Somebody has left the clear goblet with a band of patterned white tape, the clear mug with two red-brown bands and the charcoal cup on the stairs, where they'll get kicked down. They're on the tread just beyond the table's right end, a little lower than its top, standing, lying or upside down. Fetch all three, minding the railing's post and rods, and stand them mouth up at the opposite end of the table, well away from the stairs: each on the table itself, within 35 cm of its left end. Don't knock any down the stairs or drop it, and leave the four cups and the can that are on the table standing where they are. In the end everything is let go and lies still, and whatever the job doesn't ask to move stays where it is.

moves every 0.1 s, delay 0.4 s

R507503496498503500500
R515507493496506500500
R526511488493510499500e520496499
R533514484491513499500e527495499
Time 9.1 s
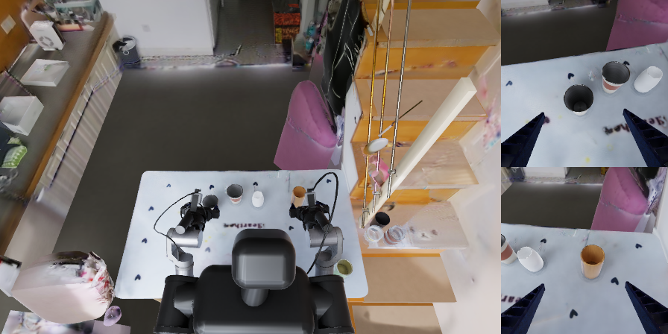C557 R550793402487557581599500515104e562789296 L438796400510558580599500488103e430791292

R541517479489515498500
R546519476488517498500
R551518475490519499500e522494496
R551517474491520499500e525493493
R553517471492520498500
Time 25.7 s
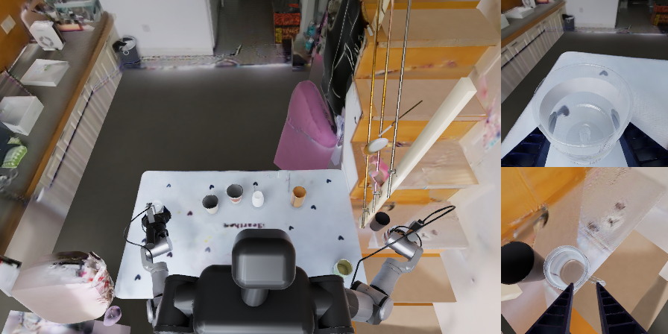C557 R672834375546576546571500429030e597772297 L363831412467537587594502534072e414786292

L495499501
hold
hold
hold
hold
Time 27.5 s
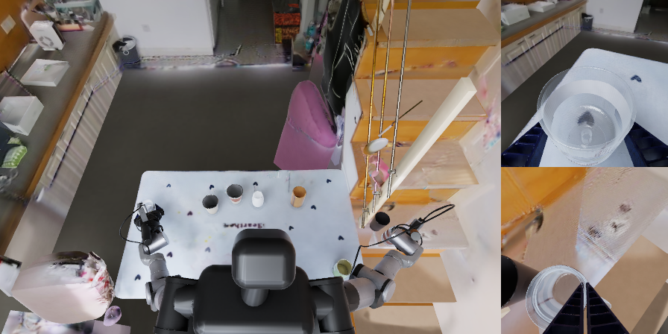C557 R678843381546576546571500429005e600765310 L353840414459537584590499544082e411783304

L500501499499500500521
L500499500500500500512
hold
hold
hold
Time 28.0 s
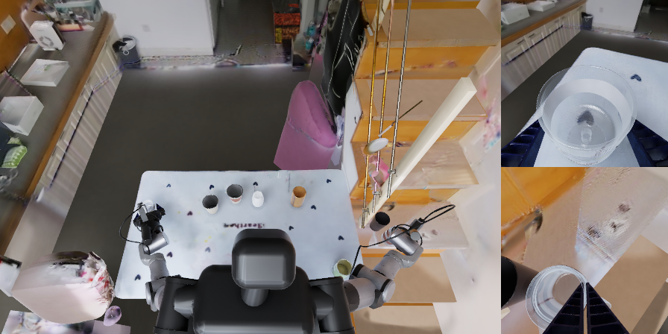C557 R678843381546576546570500429005e599766310 L353840414460537584590499544101e411783304

hold
L502496495
L504491490
R498495496 L506484483
R496490493 L508480479
R497482491 L508478478
R498475492 L508478479
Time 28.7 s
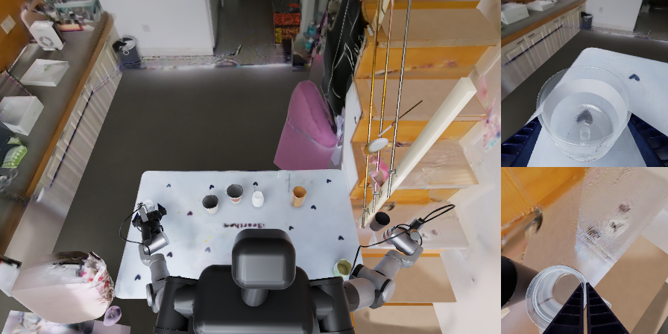C557 R678843381546576546570500429005e599766308 L354839412460538583590499544103e413784300

R498474493 L506482483
R498478493 L504487487
R501485497 L501493494e498499490
R502492501 L500497498e496499495
R502495503
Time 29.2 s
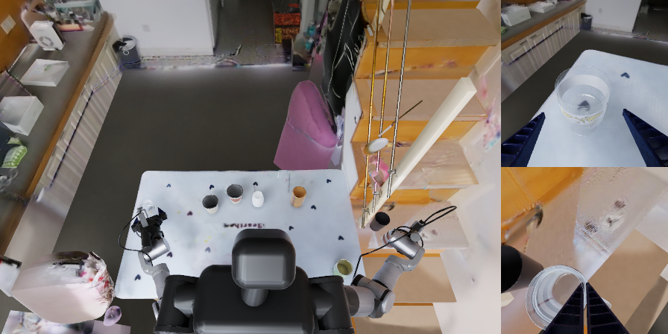C557 R675837375545577545570500429005e599770301 L359830402460538584590499544103e420788289

R502495503
R502495503
R502495503
R502495503
R501497502
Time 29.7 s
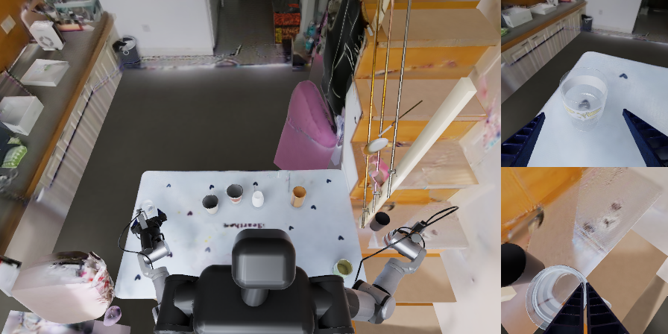C557 R675834373546577545570500429005e599771298 L359828401460537584590499544103e420789286

R500498501
hold
hold
hold
hold
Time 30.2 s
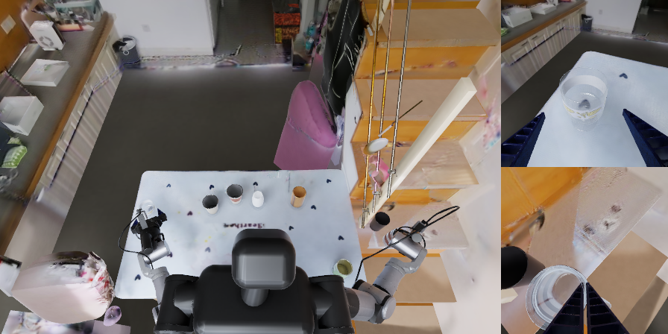C557 R675833374546576546570500429005e599771297 L360828401460537584590499544103e421789286

R492496498500496501495 L504493497
R485490496501493502495 L508485494
R475483493501489502495 L521483492500505501500
R467478493502486502495 L532484492499510501500e492495472
R456476495502483503495 L548492492497515502500e484491469
R448475496503482503495 L557496493497518503500
R443480500503483503495 L563500493496520502500
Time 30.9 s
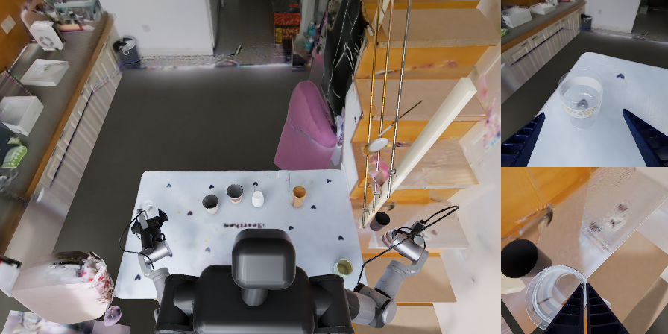C557 R669829373539577550577503436005e598771291 L364823399462537585591500541103e421788282

R441485503502484503495 L562498493496521503500
R439490508502485503495 L562498493496521503500
R438493510502486502495 L562499493496520503500
R437498513502487503495 L563498493497520502500
R438500515502488503495 L563498493497520502500
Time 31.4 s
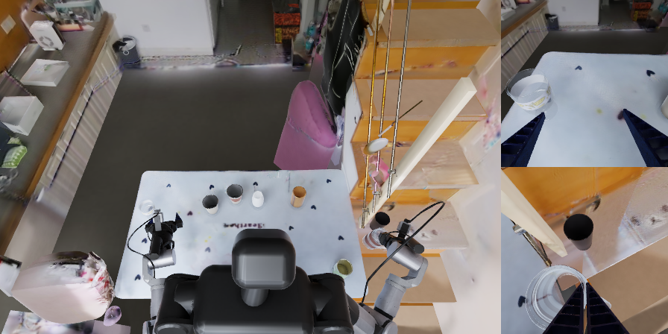C557 R642819371517576562592511462005e595773278 L392820396488542590599506510103e414784270

R437503516501489503495 L562499493496520503500
R438504518501489502495 L563497494496521503500
R437503518502489502495 L563495494497521502500
R437502517502489503495 L562496494497520502500
R436501516501489503495 L563497494497520502500
